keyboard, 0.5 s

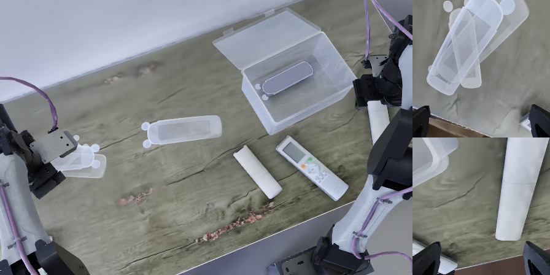R 403 930 394, 3 100 -9, 100 -2 5, 70. L -363 898 230, -6 99 14, 65 14 -74, 82. Camera 1047, 0 95 32, 100 0 0

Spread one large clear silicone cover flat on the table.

R> d32 f34 w15 k6 e2 j1 x1 L> a17 f40 w33 k5 e18 x1
